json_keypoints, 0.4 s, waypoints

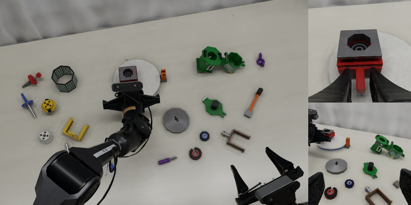R 174 -250 187, 93 27 -24, 30 -95 12, 87. L 476 20 54, 86 1 -51, 0 -100 -1, 22. Camera -6 9 986, 42 -5 -91, -13 -99 0
{"right": {"points": [62.1, -282.1, 215.9, 157.8, -199.3, 180.4, 190.3, -300.5, 193.5]}, "left": {"points": [372.8, 18.9, 114.8, 476.2, -1.1, 53.6, 476.0, 41.0, 54.0]}}

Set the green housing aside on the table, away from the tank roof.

{"right": {"points": [132.3, -261.8, 308.7, 216.5, -185.2, 243.8, 253.8, -281.6, 263.8]}, "left": {"points": [345.2, 34.1, 138.2, 451.8, 13.1, 82.9, 452.2, 55.9, 84.2]}}
